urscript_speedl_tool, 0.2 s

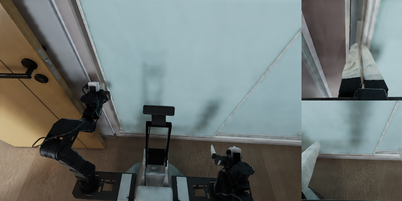R 370 838 259, 3 36 93, 100 0 -4, 101. L -248 707 556, 6 8 100, 100 -1 -5, 0. Camera 1478, 1 84 54, 100 -1 0

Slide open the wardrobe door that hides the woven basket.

speedl(in_tool([0.000, 0.000, 0.000, 0.00, 0.00, 0.00]), a=5) # right
rq_move(0) # right
speedl(in_tool([0.014, 0.001, 0.092, 0.02, 0.00, 0.00]), a=5) # left
rq_move(255) # left
